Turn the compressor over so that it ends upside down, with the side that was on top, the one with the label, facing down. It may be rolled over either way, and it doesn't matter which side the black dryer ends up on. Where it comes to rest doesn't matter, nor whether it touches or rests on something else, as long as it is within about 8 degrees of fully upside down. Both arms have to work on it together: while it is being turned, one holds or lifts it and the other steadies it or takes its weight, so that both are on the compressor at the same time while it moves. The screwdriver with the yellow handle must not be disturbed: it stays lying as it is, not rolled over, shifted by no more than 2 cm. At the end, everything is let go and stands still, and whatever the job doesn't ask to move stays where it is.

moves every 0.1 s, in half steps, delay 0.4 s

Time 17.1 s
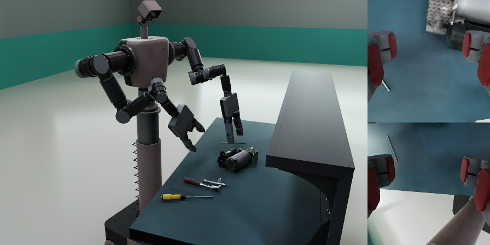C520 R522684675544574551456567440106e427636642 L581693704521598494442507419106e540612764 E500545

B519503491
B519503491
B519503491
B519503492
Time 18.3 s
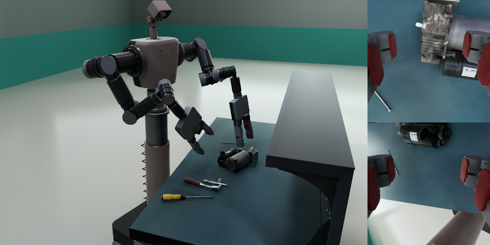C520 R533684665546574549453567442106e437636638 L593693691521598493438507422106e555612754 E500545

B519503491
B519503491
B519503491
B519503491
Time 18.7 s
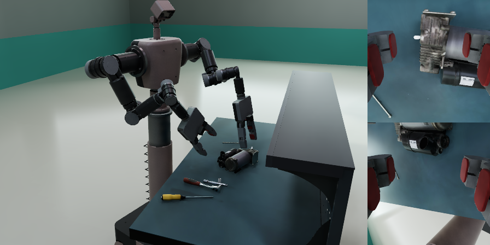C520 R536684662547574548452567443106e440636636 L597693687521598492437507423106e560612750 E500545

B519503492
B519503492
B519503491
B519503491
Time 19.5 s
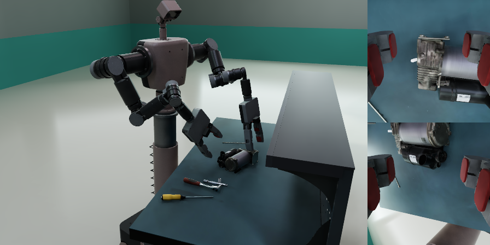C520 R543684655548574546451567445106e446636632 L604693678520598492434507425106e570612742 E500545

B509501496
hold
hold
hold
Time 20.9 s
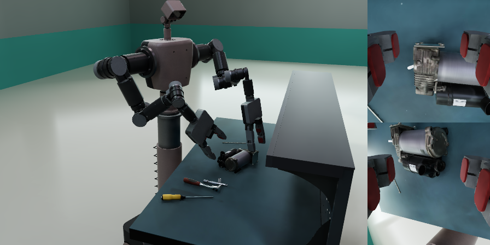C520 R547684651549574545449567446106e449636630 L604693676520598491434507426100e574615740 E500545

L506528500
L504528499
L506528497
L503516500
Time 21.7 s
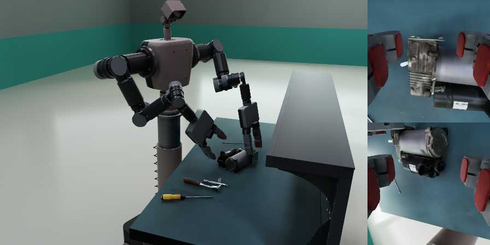C520 R547684651549574545449567446106e449636630 L602700677520598492435507425091e575618742 E500545

L506528500
L506528500
L507528499
L504520499
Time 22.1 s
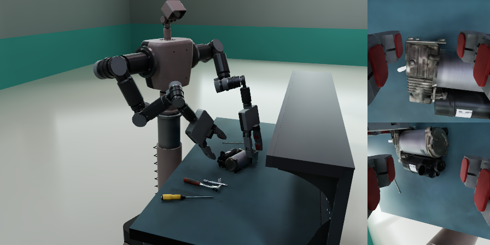C520 R547684651549574545449567446106e449636630 L603705676520598491434507425090e576619743 E500545

L503518500500500500488
L504520499500500500489
L503518500500500500492
L503512500500500500489
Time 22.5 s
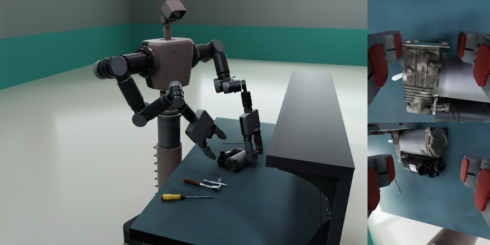C520 R547684651549574545449567446106e449636630 L604711676520598492435507425090e576619744 E500545

L500506500500500500492
L500502500500500500495
L500500500500500500496
L500498500500500500493
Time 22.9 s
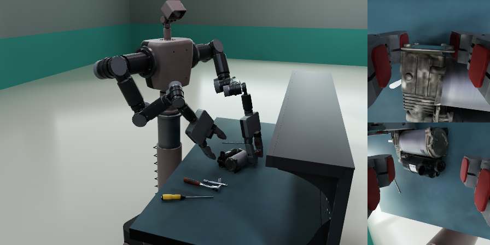C520 R547684651549574545449567446106e449636630 L605714676521597491435507425067e576620744 E500545

L500498500500500500488
L500500500500500500483
L500500500500500500467
L500500500500500500473
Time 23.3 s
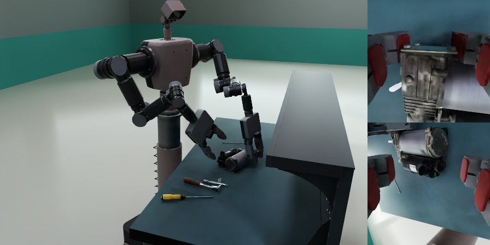C520 R547684651549574545449567446106e449636630 L606715677521598492435508425047e576620744 E500545

L500498500500500500475
L500498500500500500475
L503492495496502496475
L506482492492504491490
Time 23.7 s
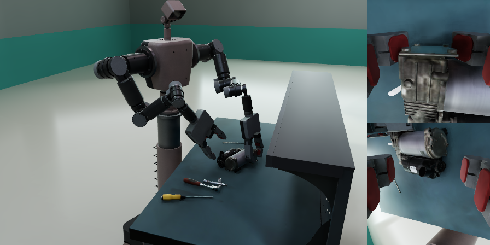C520 R547684651549574545449567446106e449636630 L605715677520598493435508424037e576621745 E500545

L502480487491510490490
L498480483491514490490
L497482484492514491490
L495486483492514494490e479526516
L494486478492516494490e475526514
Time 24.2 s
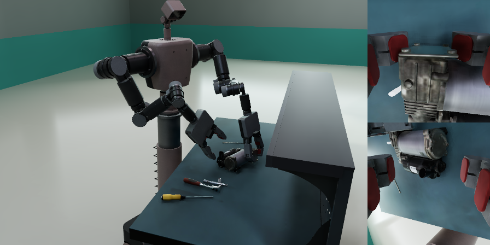C520 R547684651549574545449567446106e449636630 L605712675524596487432507427037e575624747 E500545

L491488478493516495490
L494488481495516494490
L495488480493518495490
L491488478493518495490e484518515
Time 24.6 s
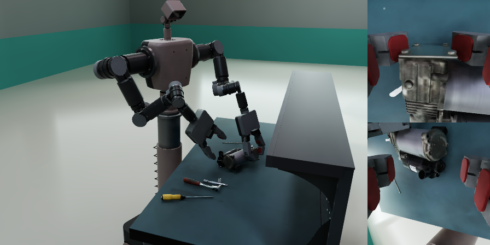C520 R547684651549574545449567446106e449636630 L605709671528593478424508435036e574628751 E500545

L491490478493518495490e478518512
L488492478495518497490
L491492481495516497490
L490490480493518495490
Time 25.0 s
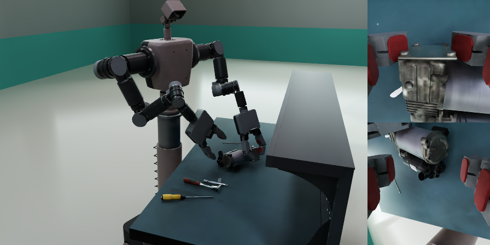C520 R547684651549574545449567446106e449636630 L604706666528591470417508445035e573631754 E500545

L488490478493520495490e489512515
L490490480495518497490e484512509
L485492481494516500490
L487492479493518498490
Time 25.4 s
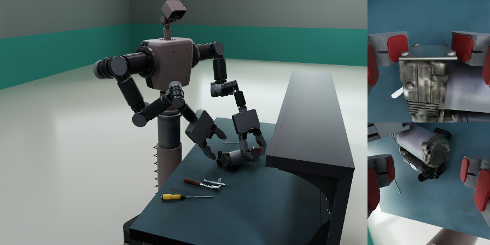C520 R547684651549574545449567446106e449636630 L602704661526589462411507455036e572633757 E500545

L487490479493520498490
L488492484495516497490
L488492484495516497490e495508510
L484492482493520498490e495508510
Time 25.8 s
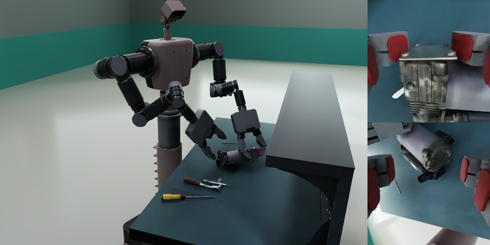C520 R547684651549574545449567446106e449636630 L599702656522586454405507468035e571635759 E500545

L483492481493520501490
L488494487494516500490
L487492485494516500490
L482492483494520500490
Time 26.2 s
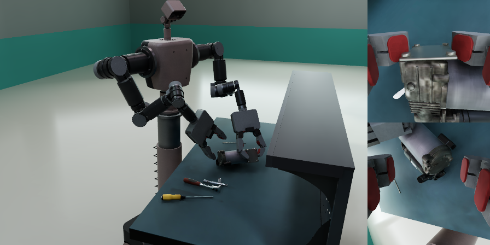C520 R547684651549574545449567446106e449636630 L595700652516584448402507482035e572636762 E500545

L482490483493520498490
L488492487494516500490e504500507
L486492488494516500490
L482490486492520500490
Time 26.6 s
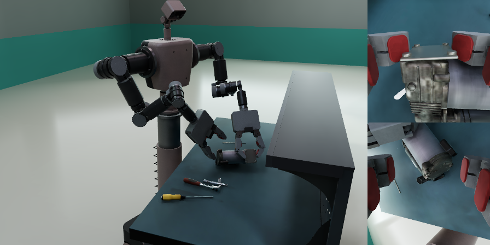C520 R547684651549574545449567446106e449636630 L591699649508581443400506495035e575636765 E500545

L480490486492522500490
L486494491494514500490
L486494491496516501490
L481492490493520501490
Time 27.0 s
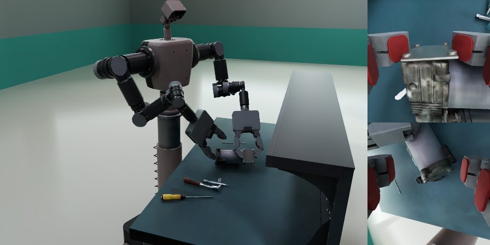C520 R547684651549574545449567446106e449636630 L587698645500578438401506508035e577635766 E500545

L484490488492520500490
L486494494496516501490
L488494495496514501490
L486492494494514500490
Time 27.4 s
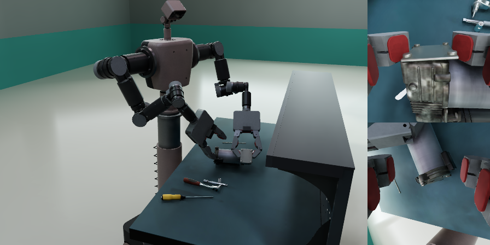C520 R547684651549574545449567446106e449636630 L583696643490575435402506521035e581633768 E500545

L488494495494516500490
L488494495494516500490
L490494495496512501490
L496496498497506500490
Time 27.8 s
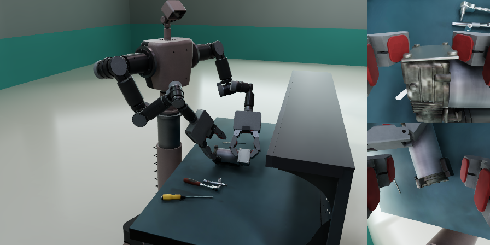C520 R547684651549574545449567446106e449636630 L580695642483572433405506531035e585631769 E500545

L496496498497508500490
L492496497496510501490
L493496498496510501490
L493496498496508501490
